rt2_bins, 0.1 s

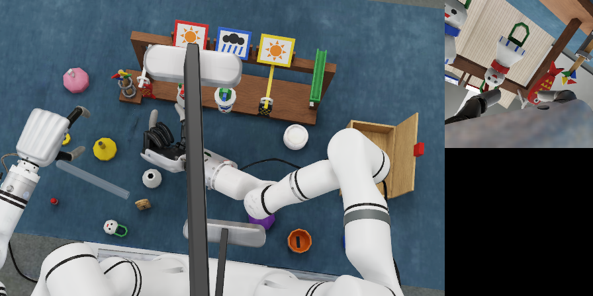R 376 162 203, 99 14 -5, -14 84 -53, 51, tips -3 86 134, -15 130 153, -14 79 81, -30 80 71, -46 83 61. L 298 327 240, 33 -59 -73, 87 -11 48, 63, tips 3 79 136, 19 135 150, 18 80 81, 34 81 71, 54 79 71. Camera -4 -1 1354, 26 3 -97, 11 -99 0

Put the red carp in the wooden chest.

0 129 132 129 141 131 125 124 128 128 128 128 128 128 128 128 128 128 128 128 128 128 128 128 128 128 128 128 128 92 128 128 128 128 128 128 128 128 128 128 128 128 128 128 128
